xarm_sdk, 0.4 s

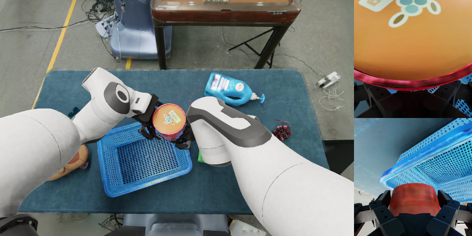R 492 -7 155, 21 68 -71, -96 29 0, 78. L 504 42 154, -18 -62 -76, -96 29 0, 85. Camera 253 -31 859, 38 3 -92, 5 -100 -2
right.set_servo_cartesian([491.9, -6.7, 154.5, 179.8, 44.9, -107.3])
right.set_gripper_position(780)
left.set_servo_cartesian([504.3, 41.9, 153.9, -179.9, -40.4, -106.7])
left.set_gripper_position(850)

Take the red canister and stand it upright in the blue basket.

right.set_servo_cartesian([492.3, -6.2, 155.8, 179.9, 45.0, -107.4])
right.set_gripper_position(383)
left.set_servo_cartesian([505.3, 41.0, 150.2, -179.9, -40.3, -106.8])
left.set_gripper_position(450)
